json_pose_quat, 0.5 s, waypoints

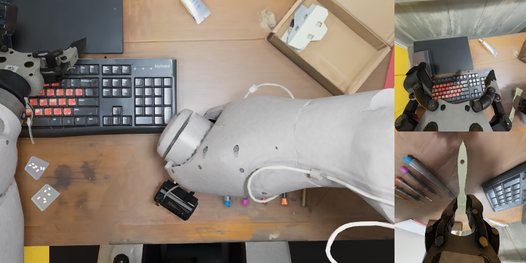R 278 -8 62, 1 0 -100, 53 85 0, 19. L 450 240 207, 78 -14 -61, -16 -99 3, 121. Camera 290 -6 858, 1 1 -100, 1 -100 -1
{"right": {"position": [0.278, -0.008, 0.062], "rotation": [0.005, 0.275, 0.961, 0.000], "gripper": 0.019}, "left": {"position": [0.450, 0.240, 0.207], "rotation": [0.046, 0.894, -0.065, 0.440], "gripper": 0.121}}

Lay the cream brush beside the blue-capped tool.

{"right": {"position": [0.257, -0.002, 0.061], "rotation": [0.002, 0.083, 0.997, 0.002], "gripper": 0.000}}
